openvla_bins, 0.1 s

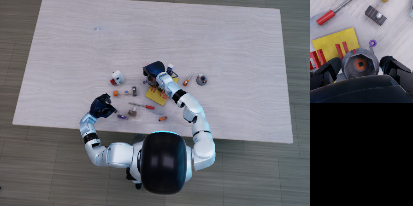R -19 -121 965, -18 41 89, -67 -71 19, 65, tips -22 51 129, -21 127 127, -51 51 53. L -204 12 815, 72 -2 -70, 25 -92 29, 22, tips 2 67 126, 3 96 131, 43 43 56. Camera 996, 0 -23 -97

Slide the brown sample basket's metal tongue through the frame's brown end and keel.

128 128 127 129 127 128 189 128 128 128 128 128 128 128 128 128 128 128 128 128 128 128 77 128 128 128 128 128 128 128 128 128
